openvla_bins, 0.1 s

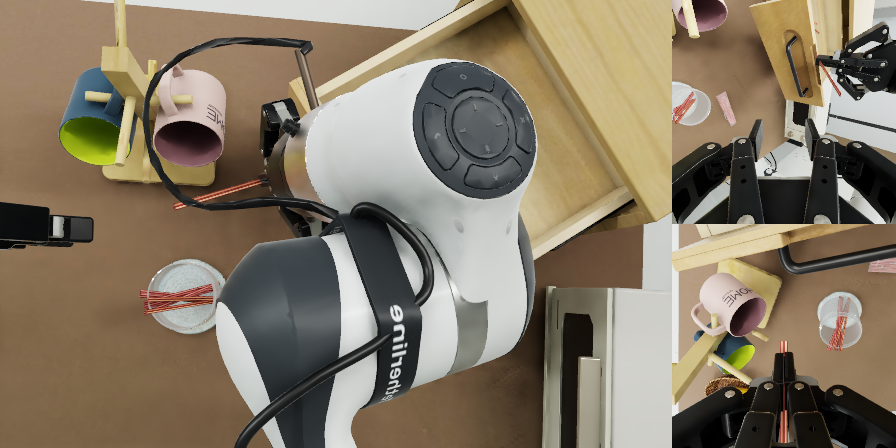R -61 -44 648, -37 -1 93, 27 96 12, 3. L -231 7 590, 76 6 65, 65 -8 -76, 44. Camera 1010, 9 -10 -99

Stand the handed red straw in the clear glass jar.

121 133 132 124 129 135 0 131 128 131 128 128 128 129
